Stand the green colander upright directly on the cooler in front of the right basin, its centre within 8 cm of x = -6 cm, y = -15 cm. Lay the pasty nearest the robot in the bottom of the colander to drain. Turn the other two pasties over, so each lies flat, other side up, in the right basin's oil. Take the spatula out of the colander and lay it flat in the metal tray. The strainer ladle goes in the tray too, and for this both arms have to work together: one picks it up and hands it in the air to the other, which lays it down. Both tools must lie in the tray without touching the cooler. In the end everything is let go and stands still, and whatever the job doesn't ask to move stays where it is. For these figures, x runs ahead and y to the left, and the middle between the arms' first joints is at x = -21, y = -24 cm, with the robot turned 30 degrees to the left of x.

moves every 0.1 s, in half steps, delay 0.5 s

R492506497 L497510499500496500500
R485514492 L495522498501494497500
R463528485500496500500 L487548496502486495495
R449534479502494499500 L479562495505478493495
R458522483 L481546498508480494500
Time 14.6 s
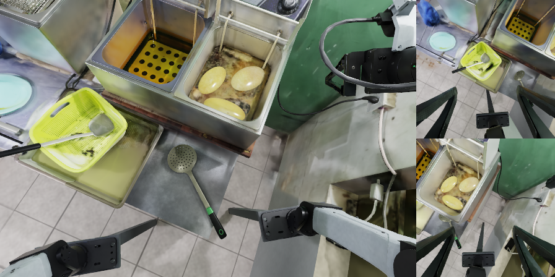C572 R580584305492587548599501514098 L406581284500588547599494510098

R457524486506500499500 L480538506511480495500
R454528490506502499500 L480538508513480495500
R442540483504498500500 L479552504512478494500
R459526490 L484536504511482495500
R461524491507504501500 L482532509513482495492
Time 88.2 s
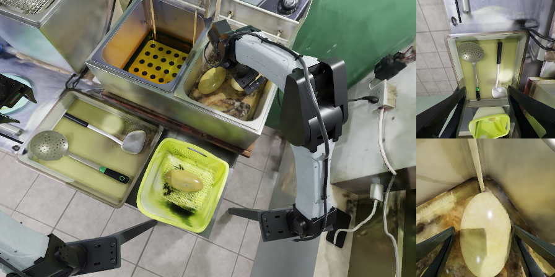C572 R546652352549580535559500419097 L376644311499600503542497591068

R497520495
R497520495
R497518495
R498514496
R497508499
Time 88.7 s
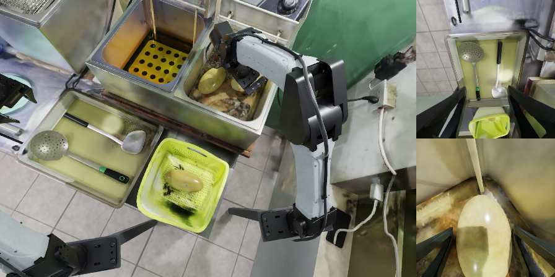C572 R547653352549580535559499419097 L376644311499600503542497591068

hold
hold
R504496498
R504496498
R504496498
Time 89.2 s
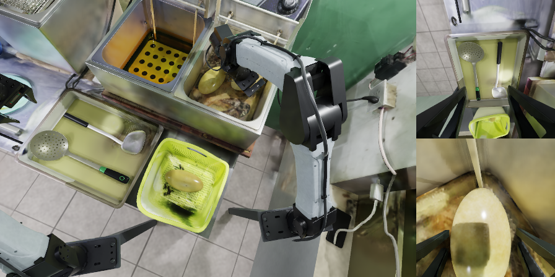C572 R546656351547581534560499420097 L376644311499600503542497591068

R504496498
R502496499
R503496501
R503496501
R503496501
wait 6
R500496500502500499495
R500496500502500499495
R500498500502500499493
R500498500503500501493
R498498501501500502493
R498498501501500502493
R498498501501500502493
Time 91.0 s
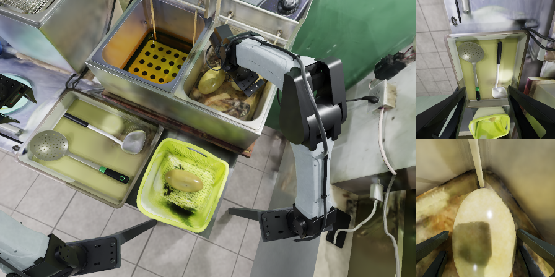C572 R547656351548581534560499420093 L376644311499600503542497591068

R498498501501500502493
R498498501501500502493
R499498498501500502493
R499498498500500500495
R499498498500500500506
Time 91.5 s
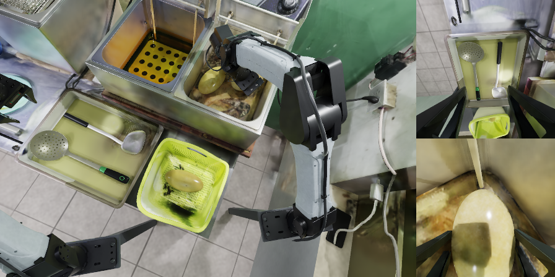C572 R547656351548581534560499420086 L376644311499600503542497591068

R488474495500498500500
R480450488501494502500
R461428473499484503500
R447408462501474502500
R447420462502458504500
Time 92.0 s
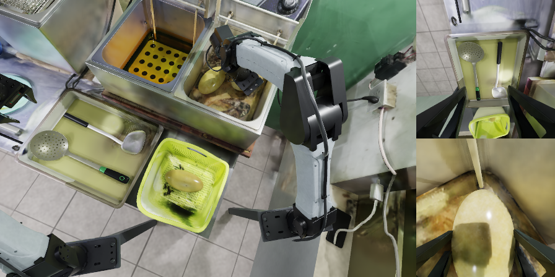C572 R547656351548581534560499420084 L376644311499600503542497591068

R456444466502450504500
R487492484504452503500
R505524506505456502500
R512536528509466504500
R513530543513474507500
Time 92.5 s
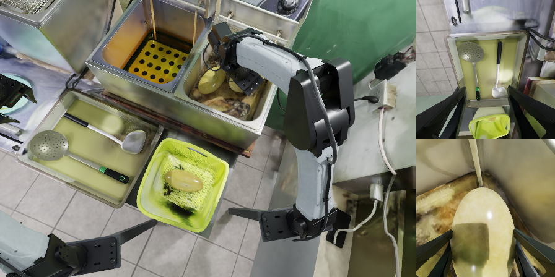C572 R542647346544581538567498426084 L376644311499600503542497591068

R500508547516482510500
R486496543516488510500
R485490532514494509500
R486494525511496508500
R488494520510498506514
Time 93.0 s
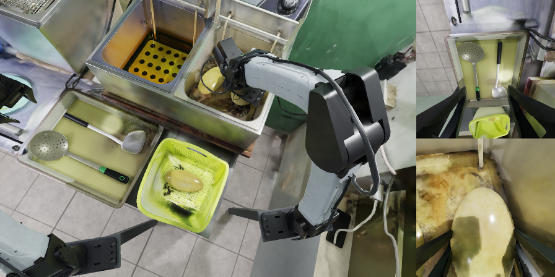C572 R547655339536584541583492445084 L376644311499600503542497591068

R489494517507498505514
R490492516507498505509
R495494512
R497494511
R497494511
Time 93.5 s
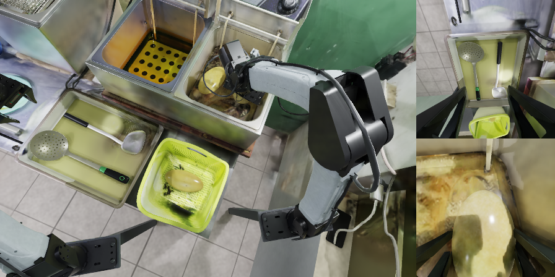C572 R546656342533582546585496448089 L376644311499600503542497591068

R497494511513500498500
R496494509519500493500
R497494508528500485500
R498490505535500480500
R503488505538502478500
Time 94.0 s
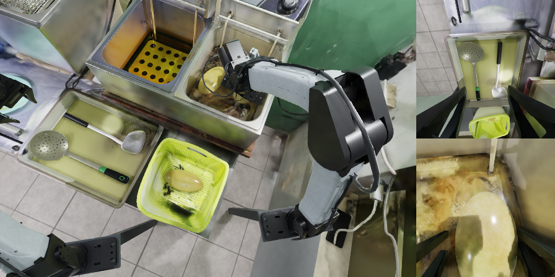C572 R546656343532582548586497449097 L376644311499600503542497591068

R504486507538502478500
R505488509528502484500
R504490507519502488500
R501490506510502493495
R497494504506502495495
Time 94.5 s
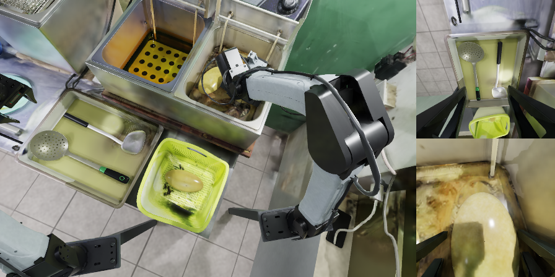C572 R546657344535574558586499449097 L376644311499600503542497591068

R499496503504502495493
R496498502503502496493
R496498502503500496493
R496498502503500496493
R496500502504500498493
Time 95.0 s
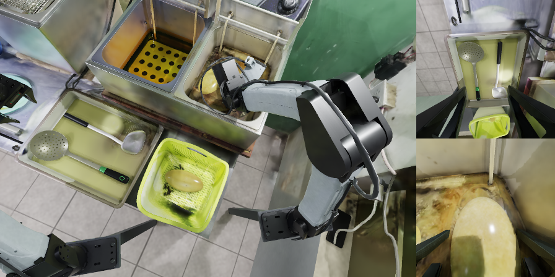C572 R547656345540563567586499449093 L376644311499600503542497591068

R499500503502500499493
R499502503502500499493
R501504502499500498493
R500504500500500500495
R500502500500500500506
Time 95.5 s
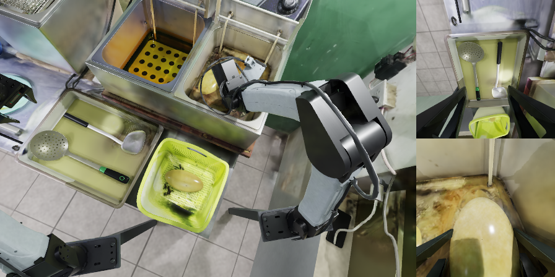C572 R547655345541562567586499449086 L376644311499600503542497591068

R495486494
R491472487
R490444485
R493414486
R496416493
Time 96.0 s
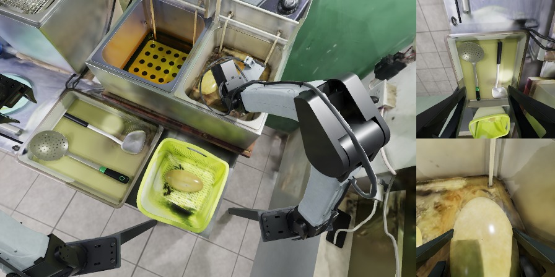C572 R547656345542561568586499448084 L376644311499600503542497591068

R496426502505504506500
R498452501505504504500
R501472497
R499474498
R498472501505502504500
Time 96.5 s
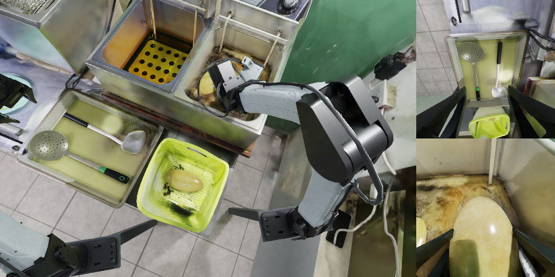C572 R545651343542562567586495450084 L376644311499600503542497591068

R497470504505502504500
R496472506506500504500
R496480506505500504500
R499494503
hold
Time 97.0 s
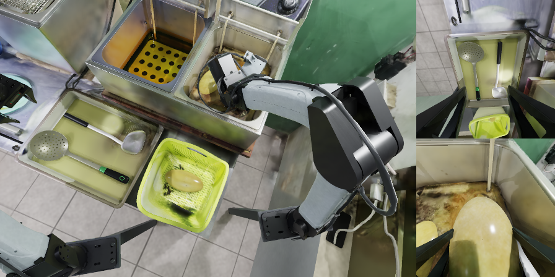C572 R546648342543562566586495449084 L376644311499600503542497591068

R500504500
R500504500
R500504500
R500504500
R500504500
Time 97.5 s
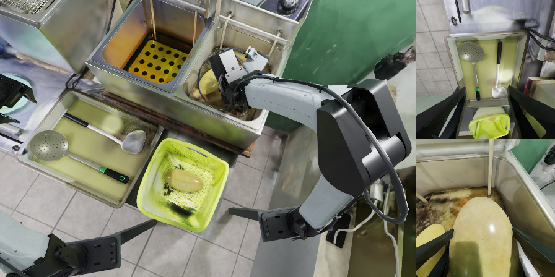C572 R545644343542561567586498448084 L376644311499600503542497591068

R500504500
R500504500
R500504500
R500504500
R497504499
R497504499
R497504499
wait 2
R500496500495500494500
R502486499489500488500
R504472498477500478500
R507464496467502467500
R516476487457502459500
R529494474448500450500
R542512463445500450500
R547516460445500450500
R541514466435472439500
R535510471423444429500
R527508475412420421500
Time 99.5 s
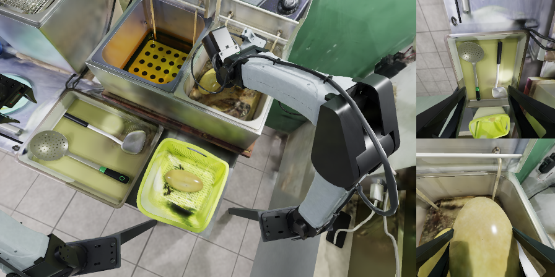C572 R543634347547564561585486449084 L376644311499600503542497591068

R520506483407410420500
R517506489404404419500
R517506489403402417500
R516506492401400416500
R514506493401398416500
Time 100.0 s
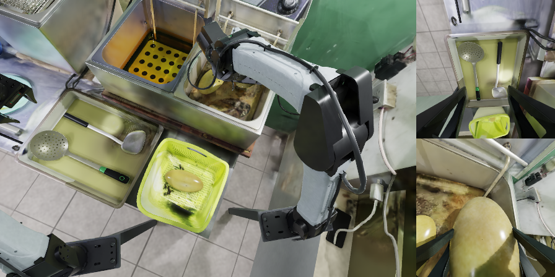C572 R546634344556568548582448478084 L376644311499600503542497591068

R514506493401398416500
R512508494402398418500
R513508491399398417500
R512508492400398419500
R518506491421420433500
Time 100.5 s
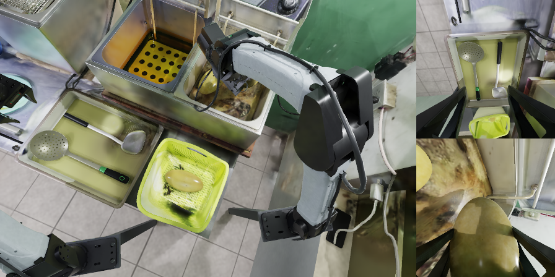C572 R548632345556569546545428553084 L376644311499600503542497591068

R524502490440442448500
R530500489450454456500
R537498488455460460500
R536498486458462461500
R529494487458464463500
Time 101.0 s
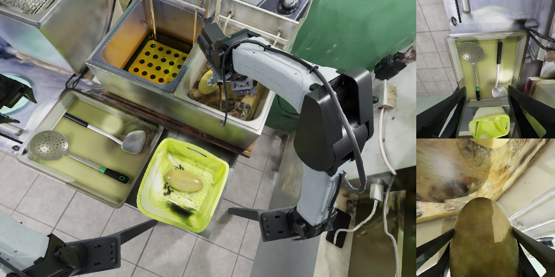C572 R547631347557569544476463590084 L376644311499600503542497591068

R522502486469472471500
R518512486480482479500
R517522485487492484500
R515526486491496487500
R511520486492498488500
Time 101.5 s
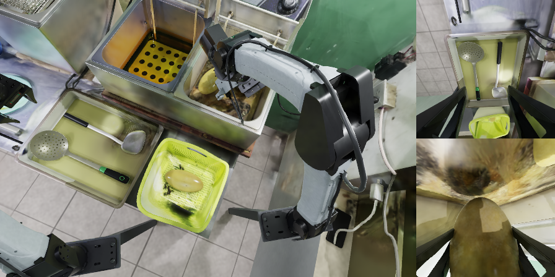C572 R548633348559569542448492585084 L376644311499600503542497591068

R509522482492498488500
R507518478492498488514
R506518477491500487514
R505512475491500487509
R501510475490500489500
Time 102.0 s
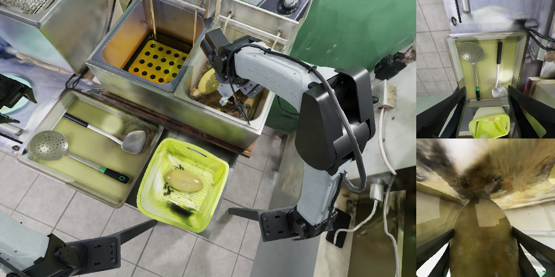C572 R548636348558569543442498582084 L376644311499600503542497591068

R499502471488500490500
R500492469486500491500
R501486472486500494500
R505480475483500498500
R506466477477500507500
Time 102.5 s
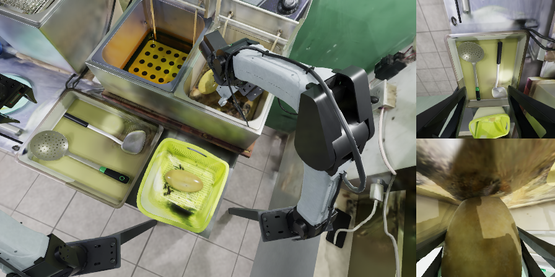C572 R547636348559567545442496581097 L376644311499600503542497591068

R505452475471500517500
R503442471465498527500
R510440468459498530500
R514448461455496530500
R510460459451494532500
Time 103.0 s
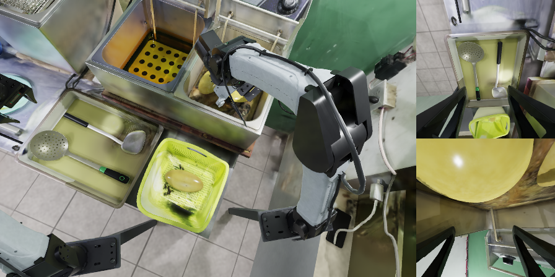C572 R544633347558569544442498581097 L376644311499600503542497591068

R508478453451494527500
R505492453453494522500
R505518453459494512500
R502538456462494504500
R504546460465494498500
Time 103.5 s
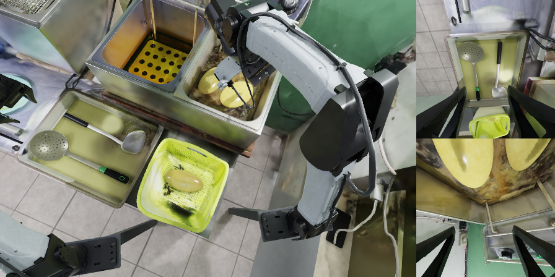C572 R544618349541584536443492582097 L376644311499600503542497591068

R506542468471496497500
R507536474476496497500
R506532477478498496500
R508530480482498496500
R506520486487500496500
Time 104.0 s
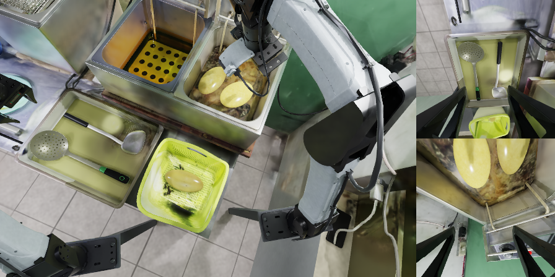C572 R544613347530591529442494581097 L376644311499600503542497591068

R503508489493500499500
R504502494
hold
hold
hold
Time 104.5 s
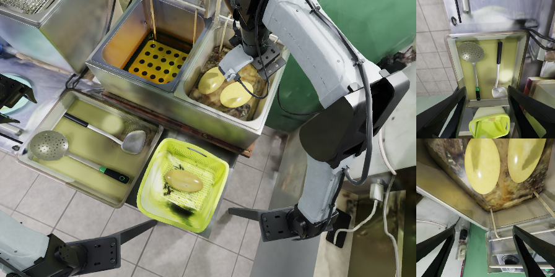C572 R544617344531593521441502581097 L376644311499600503542497591068

hold
R497508508501498502495
R495514516501498506495
R489536535500496513493
R483554554499494521493
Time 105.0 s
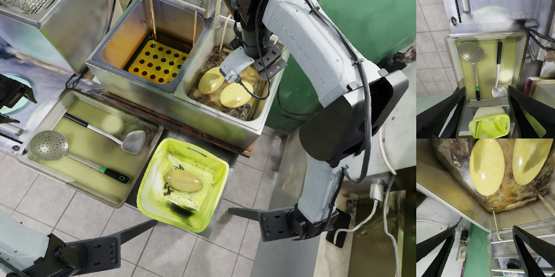C572 R545618343531593519441504581097 L376644311499600503542497591068

R477566568500492527493
R470566574503490532493
R472540559505490527493
R470540551507490526493
R469548550507490523493
R474570538506492517493
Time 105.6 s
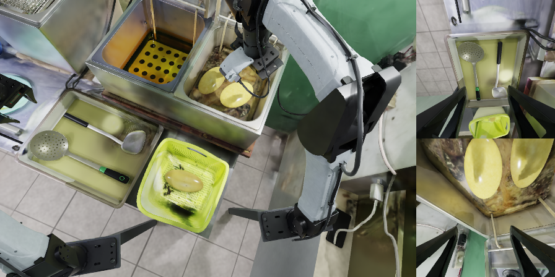C572 R545626348525595516440503580086 L376644311499600503542497591068

R483592524504496512493
R489574513501498506493
R488564515505498506493
R489558517507498505493
R492556511507500505493
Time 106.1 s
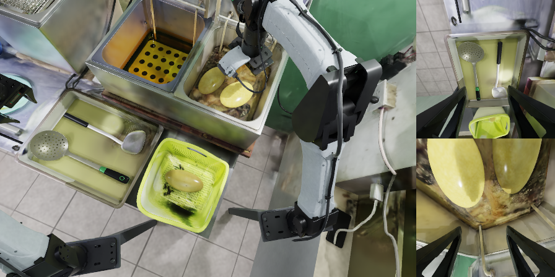C572 R542636357512598517437494577073 L376644311499600503542497591068

R492550511506500504493
R493536508505500504493
R492530502502500504493
R492526488497500504493
R490524476496500502493
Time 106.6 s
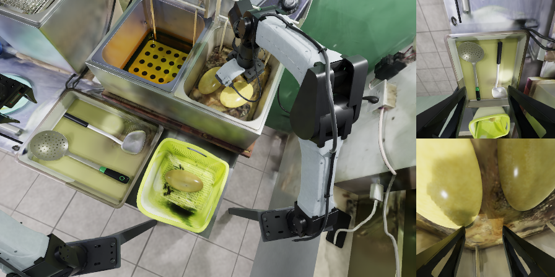C572 R541650357510598516436494577061 L376644311499600503542497591068

R486522460495500503493
R482516447495500503493
R481512438492500502493
R477512429491500500493
R471514422489500501493
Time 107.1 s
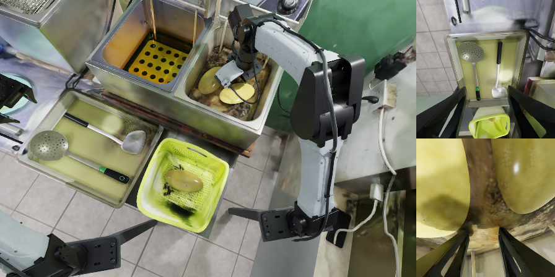C572 R541652360509597521436490577048 L376644311499600503542497591068

R470516419490500503493
R471516425488500504493
R473516431488500504493
R476516445488500504493
R480516452488500504493
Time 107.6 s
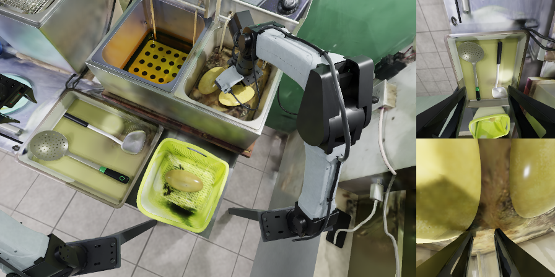C572 R541652354510597523436489576035 L376644311499600503542497591068

R483504466491500505493
R486492478491500505493
R486462478491500505493
R484430481491500505493
R483408480496500505494
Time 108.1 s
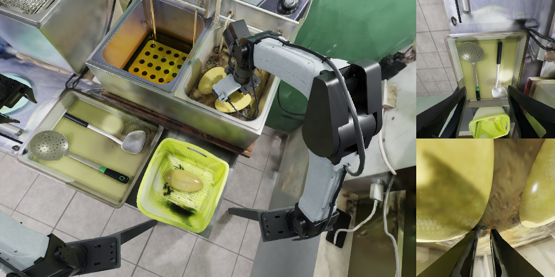C572 R539652348511597522437489577022 L376644311499600503542497591068

R484396477498500505495
R487422475499500503495
R488440481502500504495
R489458488
R489466492505502504500
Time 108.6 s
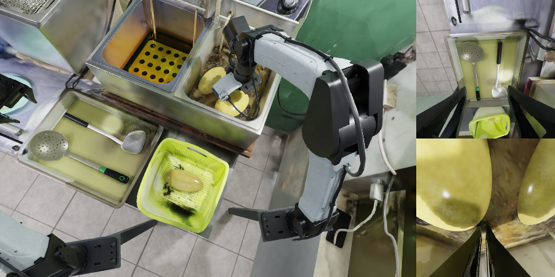C572 R538647347510598518437492577008 L376644311499600503542497591068

R488466495505502506500
R487466497507502505506
R487468500507500505500
R490476503506500504500
R495488503
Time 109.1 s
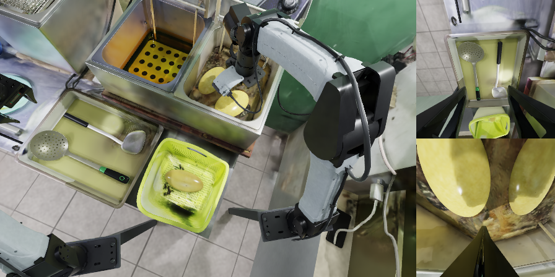C572 R538641345511598515436496577000 L376644311499600503542497591068

hold
R502504499
R503504501
R500504500
R500504500
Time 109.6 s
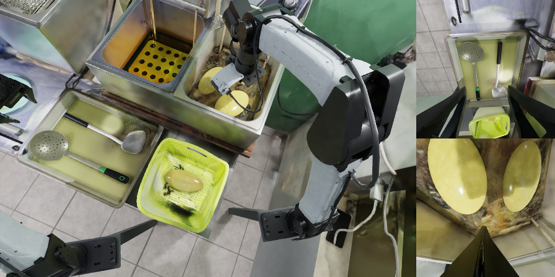C572 R537636344509598518437492577000 L376644311499600503542497591068

R503504501
R500504500
R500504500
R500504500
R502504499
R502504499
R500504500
R500504500
hold
R502504499
R500504500
R500504500499510507500
R500504500497518513500
R483504498495530521500
R464504496493536526500
R442502496494538528500
R419504495493536526500
R421512491490530521500
R427514488490524516500
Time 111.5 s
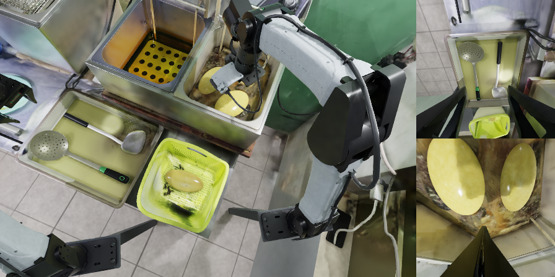C572 R536636344506598517441490580000 L376644311499600503542497591068

R444514488489522513500
R468510494489562517500
R483510498489604522500
R494512496486636525500
R494512496485652528500
